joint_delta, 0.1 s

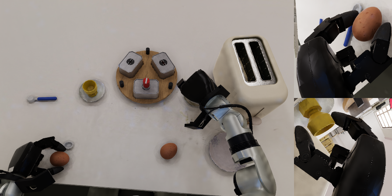R joints -33 -38 32 23 -76 -20 1, 399 -145 40, 45 -29 -85, 55 84 0, 51, tips 2 53 133, 0 114 129, -40 44 61. L joints 44 46 13 -9 4 -19 -5, 174 246 23, 15 -63 -76, -99 -6 -15, 38, tips -4 -63 132, -5 -108 134, -41 -42 56. Camera 50 -8 677, 45 3 -89, 6 -100 0

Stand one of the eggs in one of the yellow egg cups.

R500500500500500500500508t500501500i500500500 L530521542439461537481462
